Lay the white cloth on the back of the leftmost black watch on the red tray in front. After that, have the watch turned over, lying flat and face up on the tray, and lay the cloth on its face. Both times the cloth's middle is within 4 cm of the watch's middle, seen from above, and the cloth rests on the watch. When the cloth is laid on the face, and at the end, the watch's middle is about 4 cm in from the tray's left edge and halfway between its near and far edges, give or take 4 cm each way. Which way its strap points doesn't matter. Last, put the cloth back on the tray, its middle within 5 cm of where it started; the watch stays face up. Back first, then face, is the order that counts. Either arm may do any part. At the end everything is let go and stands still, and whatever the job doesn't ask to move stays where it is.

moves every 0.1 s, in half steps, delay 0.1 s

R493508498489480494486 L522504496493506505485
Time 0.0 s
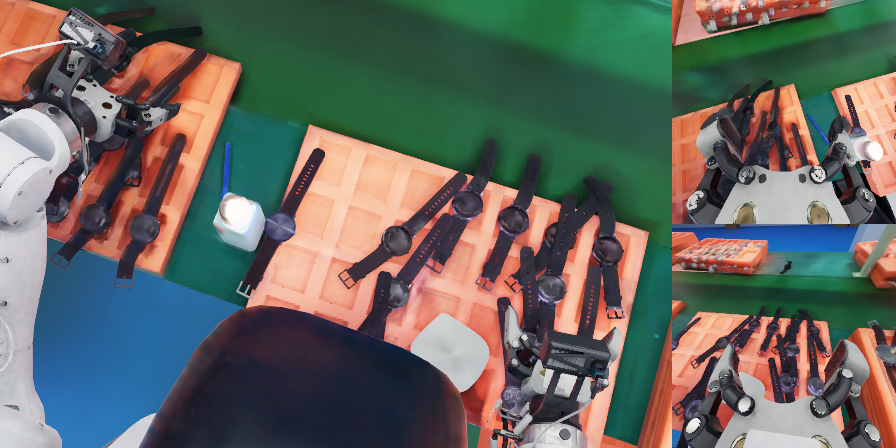C578 R571758287518527595598503481121e551731149 L439752360544559568583501445120e404745246

R487516499477458490486 L545508493488512509485
R492514497473450485477 L557506493489514511475
R495512498474452482484 L555506493487514511483
R496514500474452482477 L555506493487514511476e477482552
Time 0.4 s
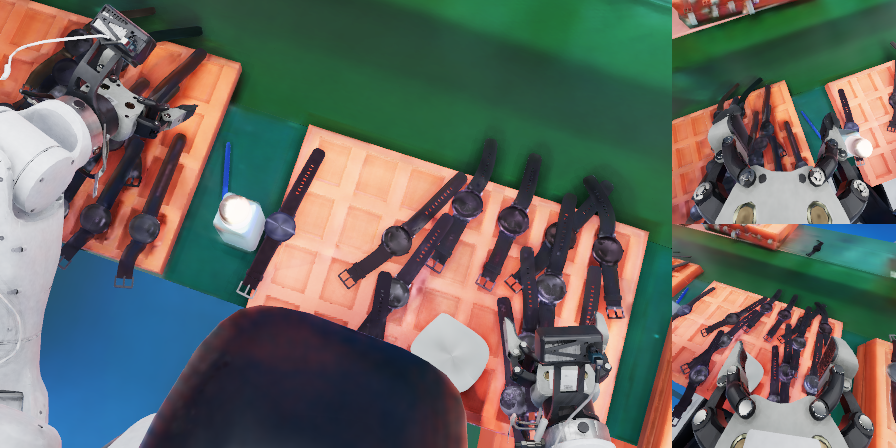C578 R567762286493541591599497510099e565728151 L447754359545567560579502439096e404745251

R494514500474450484485 L556506495487514511484e470476555
R496512500474452484478 L552512490486516514476
R496514500474452482485 L554510490485516512483
R493514498474450484477 L552510490487514510476e490476556
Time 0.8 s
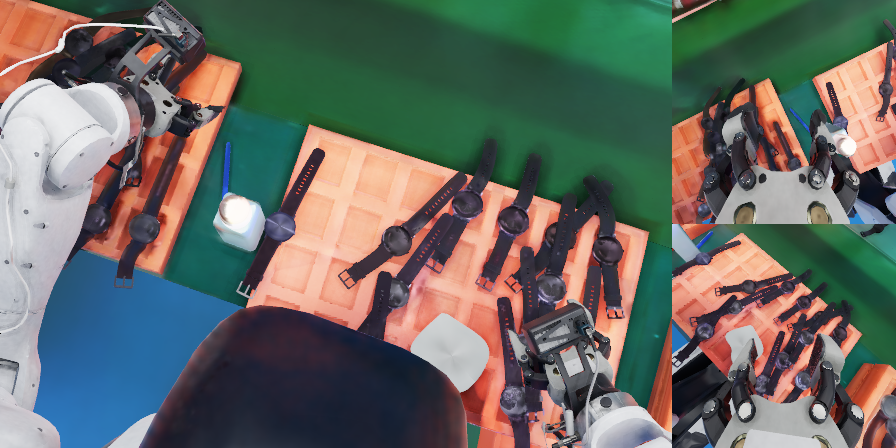C578 R564766285468560573589493545072e585722160 L458756357544576548572502431067e401741261

R494516496474450484484 L552512490487514511484e481470557
R494516496474452484477 L547520488486508514483
R494516496474452484485 L552522484485502512491
R492514497482450481485 L557526480484494513495e522484545
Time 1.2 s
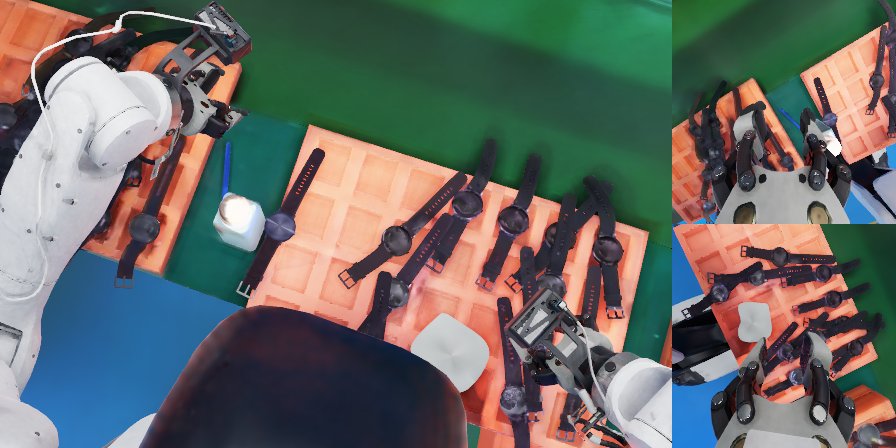C578 R561770282452576544566498575044e600716176 L468760354540584537568500427043e401737272

R490514497489448483492 L560528477482488515500e503464561
R485514495496448484495 L553532475483486517500
R484516493502446484500e537448561 L550534474486486518500
R482520488504446483500e562380575 L549538472483486517500e513446570
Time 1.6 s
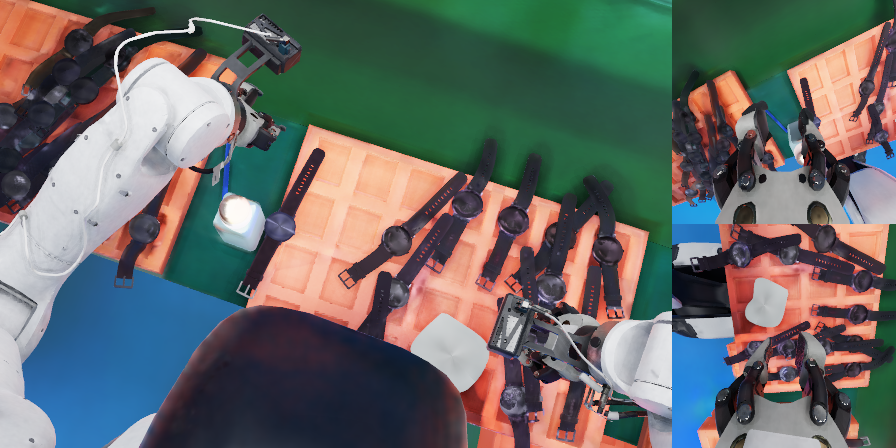C578 R558774280450584520533498594033e604716190 L479766349529591529575497434040e405732282

R494526474502440478500e558354587 L545538474483486517500
R498528468501432476500e541360598 L534538482486486518500
R502532461502424473500e529354611 L532542479485486517500
R508536454501418470500e515364614 L518542486490488513500
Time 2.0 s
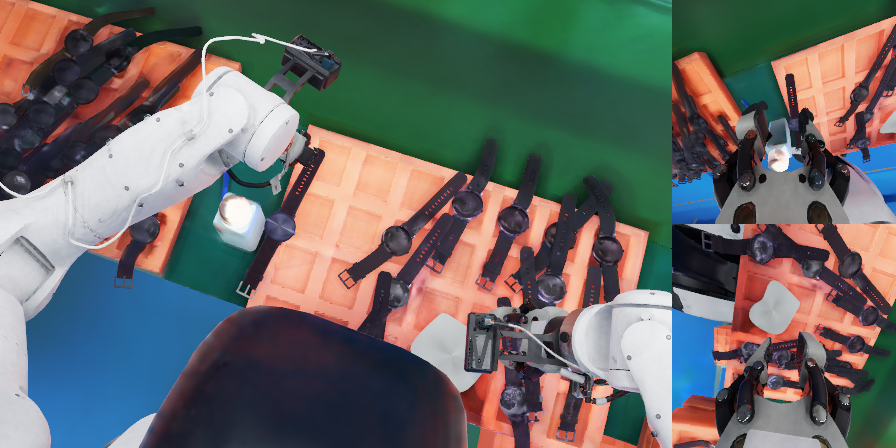C578 R552777279451587508505493600033e610702203 L488774343515597520583498444040e410723293

R512538448501412465500e500376616 L511542489492490507500
R516540447501410463500e489392614 L500546489491490506500e511490511
R515536451501416465500e479416605 L496548489491490506500e505486513
R504524466501434474500 L488546496494490507500
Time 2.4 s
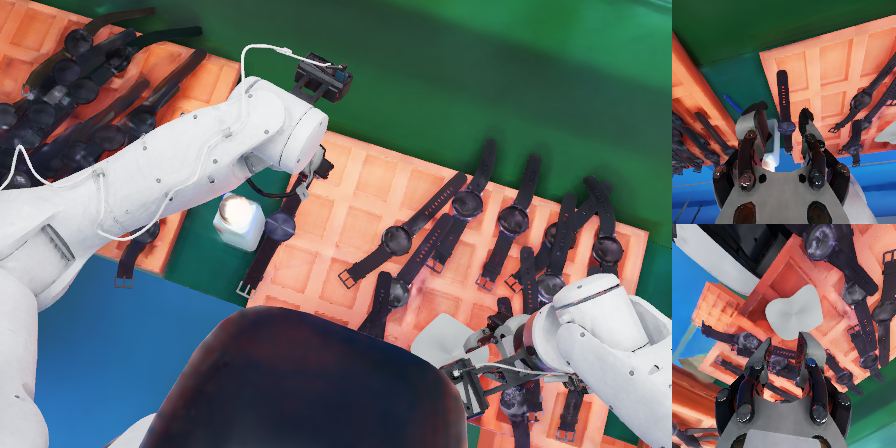C578 R550784271468594489455494589033e610687220 L491783340509599514587499450040e414722296

R488522475502442482500 L491548495493488505500
R488514485501466491500 L495532493495494504500
R494504491499490496500e491488521 L498512494e500492506
Re495488509 L500502500e497488508
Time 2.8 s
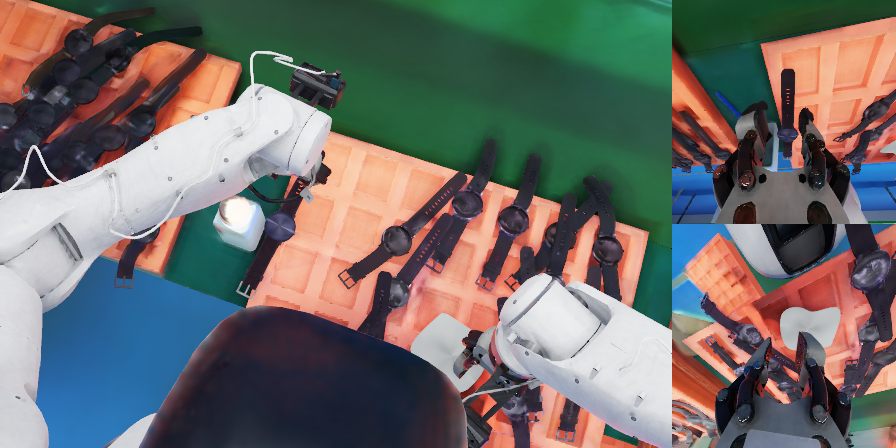C578 R548787267483597482428500570033e606682231 L489790339506599510589500455040e416722296

L498500505
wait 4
L501504497
L503510497
L504512494498498501500
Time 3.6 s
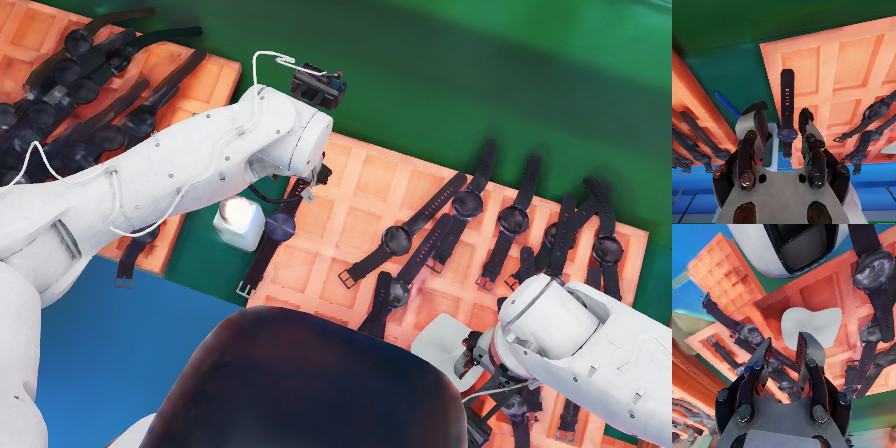C578 R549787267484597482428501570033e606680232 L489790339505599511589500455040e416720297

L503514492496500501494e504486511
L506514493498500501494e503482514
L501510502
L500512500
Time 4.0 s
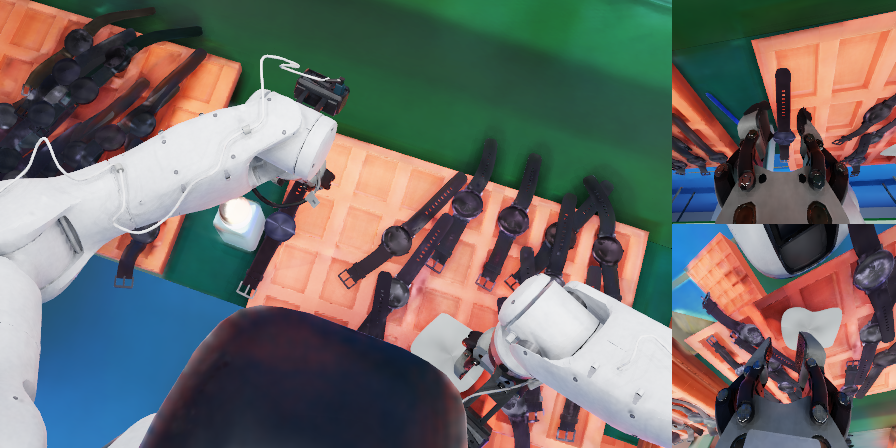C578 R549787267484597482428501570033e606680232 L490793338505599510590500456035e417719298

L501514497
L502514495
L501514497e503490507
L501516497e504488509
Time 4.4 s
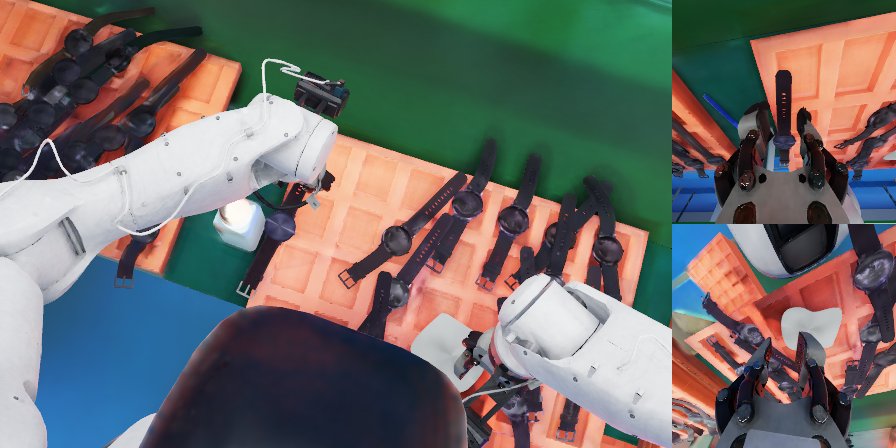C578 R549787267484597482428501570033e606680232 L491795338505599509590500456035e417719298

L495510504
L498508501
L501508502
L500510500
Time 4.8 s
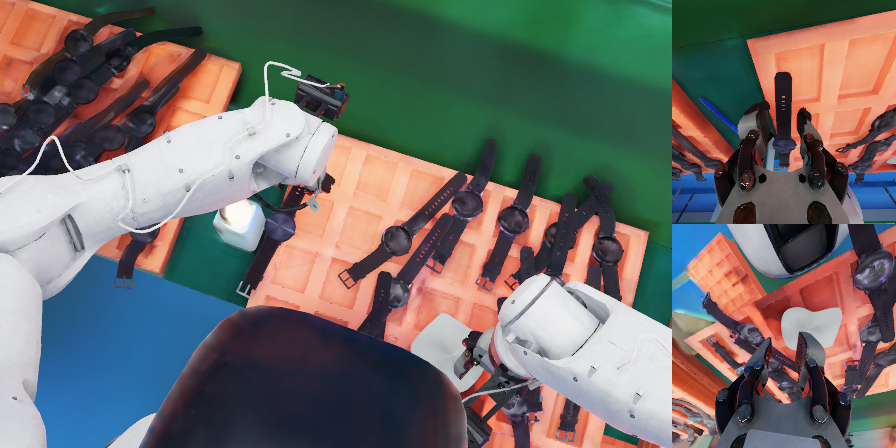C578 R549787267484597482428501570033e606680232 L490797338505599510590500456035e417718299

L501506497498500501483
L501504497498500501483
L500500500500500500488
hold
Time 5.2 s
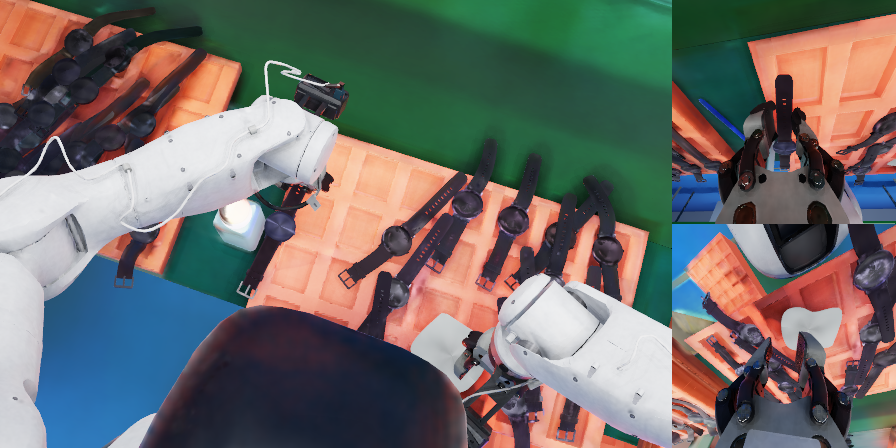C578 R549787267484597482428501570033e606680232 L490798339504599510590500456020e418718299

hold
hold
L502500499500500500481
L502500499500500500481
